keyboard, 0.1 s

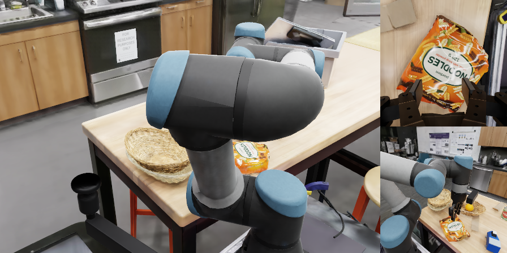R 151 590 972, 0 100 -2, 71 -2 -71, 50. Camera 701, 0 51 86, 100 0 0

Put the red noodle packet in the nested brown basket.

> a1
